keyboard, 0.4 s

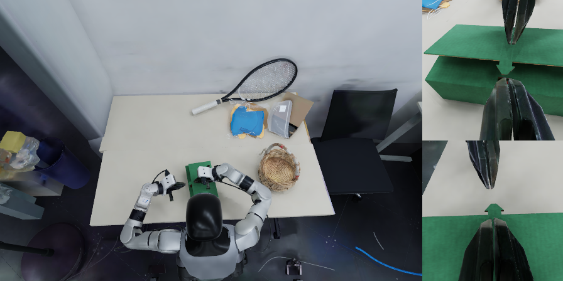R -82 1052 388, -84 53 -11, -13 0 99, 0. L -140 1057 377, 85 42 33, 36 1 -93, 0. Camera 1174, -1 86 50, 100 1 0

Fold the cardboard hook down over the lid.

-
